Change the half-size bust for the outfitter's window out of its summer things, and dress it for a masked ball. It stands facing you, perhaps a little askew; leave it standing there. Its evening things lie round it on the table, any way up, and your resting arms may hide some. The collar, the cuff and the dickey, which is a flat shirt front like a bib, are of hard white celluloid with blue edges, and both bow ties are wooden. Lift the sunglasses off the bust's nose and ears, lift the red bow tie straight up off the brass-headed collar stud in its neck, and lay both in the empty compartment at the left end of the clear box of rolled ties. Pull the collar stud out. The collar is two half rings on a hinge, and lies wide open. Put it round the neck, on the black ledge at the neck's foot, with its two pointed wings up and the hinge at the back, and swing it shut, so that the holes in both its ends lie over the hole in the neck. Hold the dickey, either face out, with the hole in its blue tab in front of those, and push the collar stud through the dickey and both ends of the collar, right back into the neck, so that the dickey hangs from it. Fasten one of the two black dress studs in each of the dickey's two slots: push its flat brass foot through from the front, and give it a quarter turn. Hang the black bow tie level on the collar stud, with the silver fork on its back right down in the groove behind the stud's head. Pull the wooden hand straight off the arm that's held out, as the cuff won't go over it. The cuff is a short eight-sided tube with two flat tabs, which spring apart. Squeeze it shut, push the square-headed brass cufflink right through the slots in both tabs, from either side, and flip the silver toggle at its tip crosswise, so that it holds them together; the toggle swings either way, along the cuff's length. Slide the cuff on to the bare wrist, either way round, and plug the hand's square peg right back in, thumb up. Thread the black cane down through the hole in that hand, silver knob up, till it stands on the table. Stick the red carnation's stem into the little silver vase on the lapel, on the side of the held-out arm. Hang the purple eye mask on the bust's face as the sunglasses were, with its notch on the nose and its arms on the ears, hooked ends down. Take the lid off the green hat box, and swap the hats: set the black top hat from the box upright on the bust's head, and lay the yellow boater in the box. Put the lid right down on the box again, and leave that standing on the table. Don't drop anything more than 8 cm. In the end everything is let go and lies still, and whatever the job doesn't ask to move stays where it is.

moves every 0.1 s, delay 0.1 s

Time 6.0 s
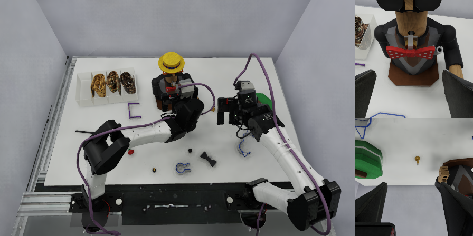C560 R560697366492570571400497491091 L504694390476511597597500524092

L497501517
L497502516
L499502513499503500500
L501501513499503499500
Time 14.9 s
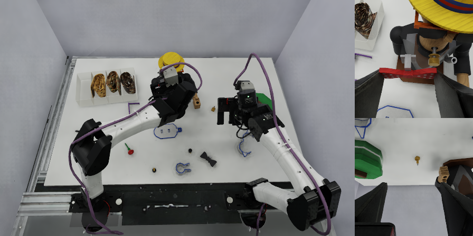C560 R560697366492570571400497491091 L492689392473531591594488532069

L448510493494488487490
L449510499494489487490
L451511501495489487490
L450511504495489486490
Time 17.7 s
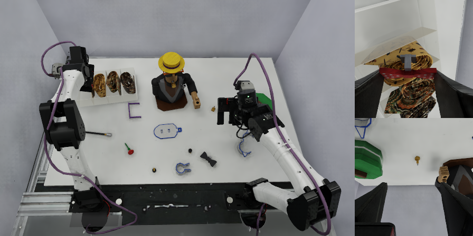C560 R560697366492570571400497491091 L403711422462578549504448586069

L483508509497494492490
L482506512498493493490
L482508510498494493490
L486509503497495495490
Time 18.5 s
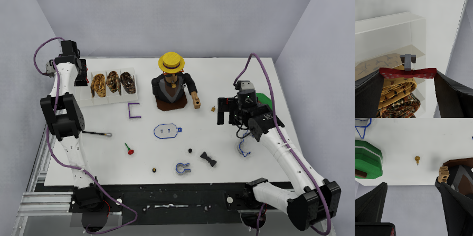C560 R560697366492570571400497491091 L395714430465582545490449585069

L490504501498497498490
L490504502498497498490
L491504499498498498490
L493503497498498498490
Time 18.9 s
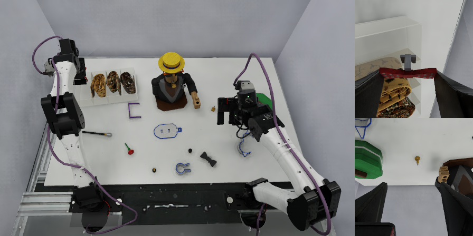C560 R560697366492570571400497491091 L393715432466583545487449585069

L494502495
L495501495
L496500496
L496500497
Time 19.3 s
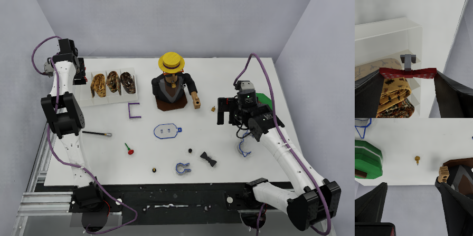C560 R560697366492570571400497491091 L393715432466583544486449585069

L496501497
L497501498
L499502499
hold
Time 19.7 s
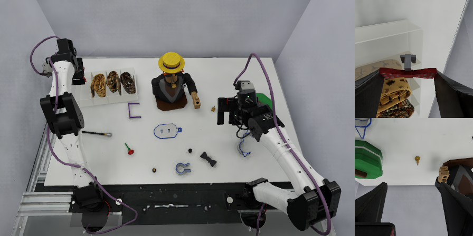C560 R560697366492570571400497491091 L391715431466584543485450585069

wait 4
L501502501
L501504502502500501490
L501508501
L501512501
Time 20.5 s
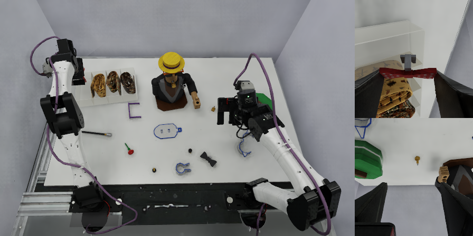C560 R560697366492570571400497491091 L391716431466584543485451586069

L502512500
L501507502503500501490
L501508503503500502490
L501510503504500502490
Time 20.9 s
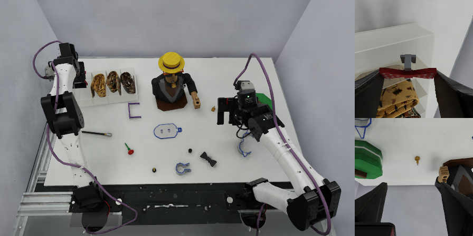C560 R560697366492570571400497491091 L391721431467585541485452586069

L501513503503500502490
L501513503503500501490
L501509504504500502490
L501506504503500502490
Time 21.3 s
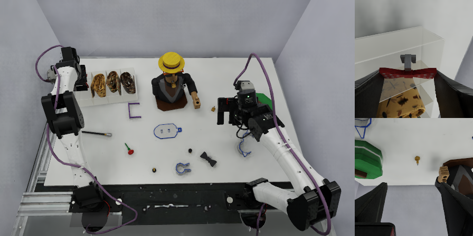C560 R560697366492570571400497491091 L391726431466584542485451586069

L501508501
L502506501
L502509500
L502512499
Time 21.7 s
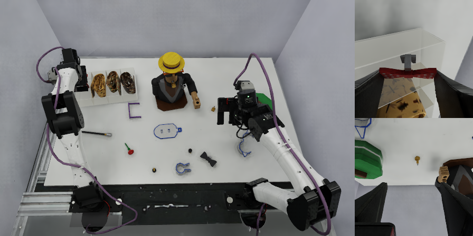C560 R560697366492570571400497491091 L391728431466584543485450585069

L502511499
L502508500
L502507500
L502504500
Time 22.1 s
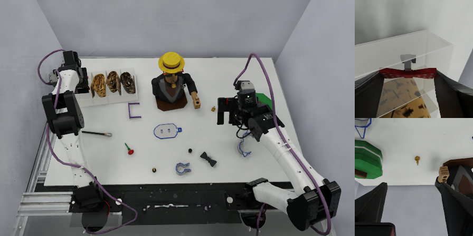C560 R560697366492570571400497491091 L391731431466584543485450585069

L502503500
L502503500
L502503499
L501502499
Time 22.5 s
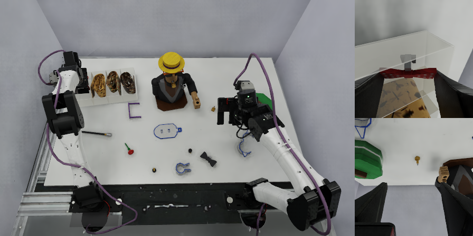C560 R560697366492570571400497491091 L391731431466583544485450585069

L500501498
L499500497
L499500497
L499500497
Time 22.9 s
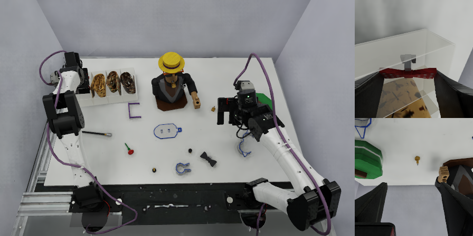C560 R560697366492570571400497491091 L392731432466583545486449585069

L499500497
L500501497
L500500497
L500500497
L500500497
L499500498498500499490
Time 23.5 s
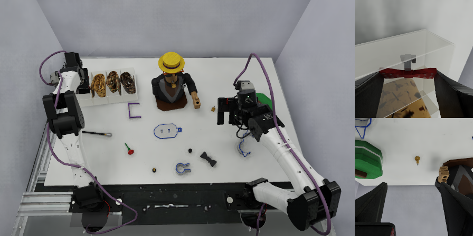C560 R560697366492570571400497491091 L392731432465582545486448584069

L499500500
L499500500498500499517
L499500499498500499517
L499495500498500499517
L500495497497500499500
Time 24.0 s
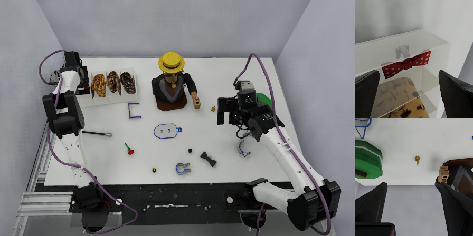C560 R560697366492570571400497491091 L392731432465582545486448584082

L500488497497500499500
L499479501
L499464505
L498452507503500500500
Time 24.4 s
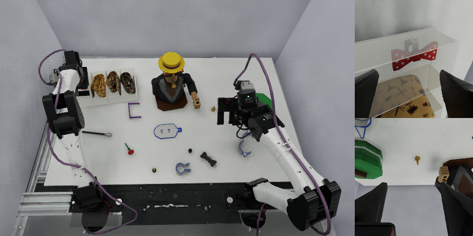C560 R560697366492570571400497491091 L392730429466585539485454587085

L497448509504500500500
L497450510505500500500
L498467506504500500500
L499483503
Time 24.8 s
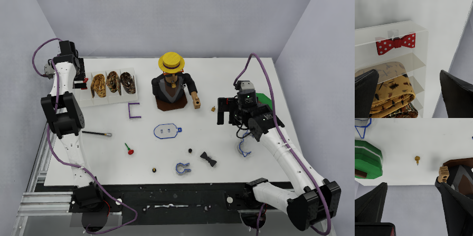C560 R560697366492570571400497491091 L392717431465584542485451586085

L499493502
L498493504
L498491506503500500500
L498490507504500500500
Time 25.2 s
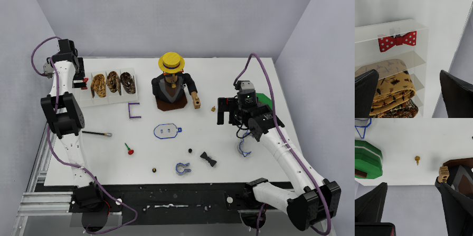C560 R560697366492570571400497491091 L392716430466585540485453587085

L498491507504500500500
L498492507504500500500
L498495505
L498496505
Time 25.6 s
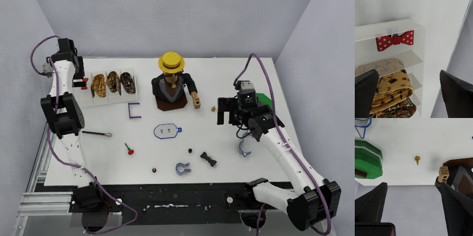C560 R560697366492570571400497491091 L392715430465584541485452586085

L499497504
L500497504
L501498503
L501498502
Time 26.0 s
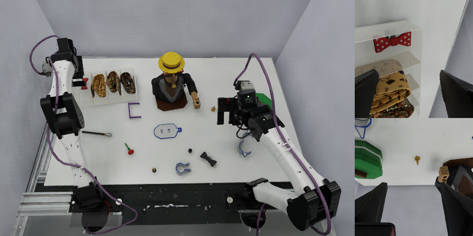C560 R560697366492570571400497491091 L391714431465584542485450585085

L501499501
hold
hold
hold
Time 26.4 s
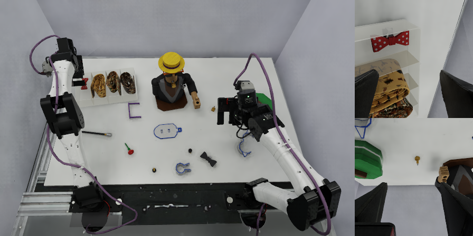C560 R560697366492570571400497491091 L391714432465583543485450585085

hold
R503501502499498499500
R507502504499497498500
R513504508497494496500
R516505510495490495500
R523507516493485495500
R527508520491481495500
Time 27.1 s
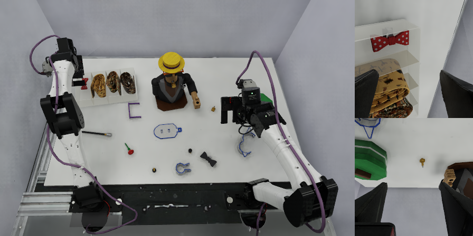C560 R565698368493573568401500489091 L391714432465583543485450585085

R524507518491480495500
R523508517490478495481
R522508516489476496481
R516505511492481498486
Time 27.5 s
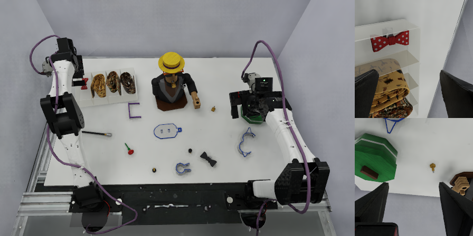C560 R576701375489579560403504477080 L391714432465583543485450585085

R520508511491481498479
R520509510490479497480
R518506511491481498486
R524509514490482498483
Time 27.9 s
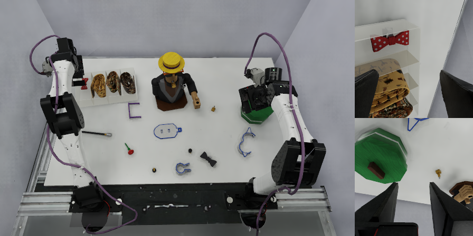C560 R584703381484585551407505463053 L391714432465583543485450585085

R523511511489480498483
R519507510490482499488
R519508509490483499500
R514507504491485500500
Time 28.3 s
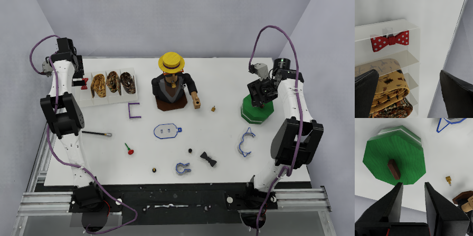C560 R594706388482589541413505451037 L391714432465583543485450585085

R512505504492486500500
R511505503492488501500
R506505499493490501500
R504504498494492502500
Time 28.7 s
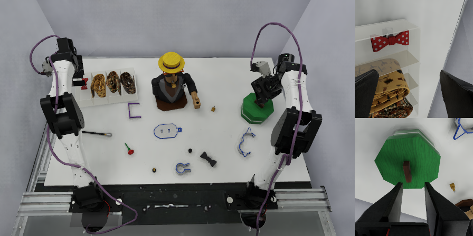C560 R600707393481592534419505442037 L391714432465583543485450585085

R501503496494493502500
R502502498495495502500
R502502500496495502500
R502504498496496502500
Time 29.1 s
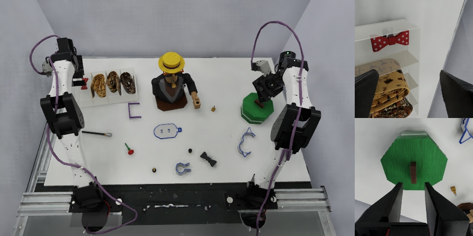C560 R602708394481593531422504438037 L391714432465583543485450585085

R503503499496496502500
R501503498496497502500
R499502496496497502500
R497503494496498503500
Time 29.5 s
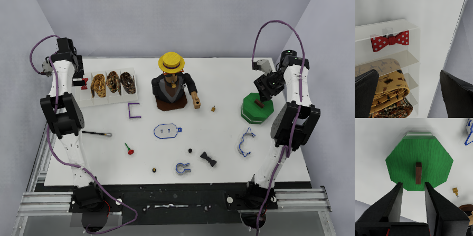C560 R604708396481593530423504436037 L391714432465583543485450585085

R496502493496498503500
R497501494497499502500
R497502494497499502500
R497502495498499502500
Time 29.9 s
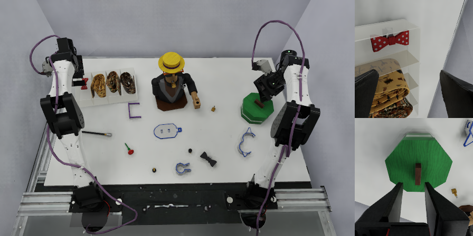C560 R604708395480594528424503435037 L391714432465583543485450585085

R497501497
R498501498
R498501499
hold
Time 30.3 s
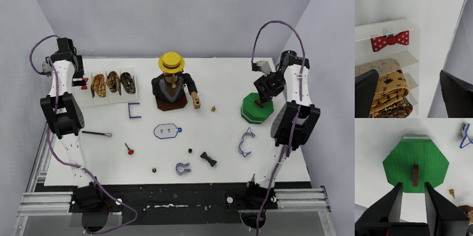C560 R604709394479594527424502435037 L391714432465583543485450585085

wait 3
R498504502
R497508504
R495514506
R493519508
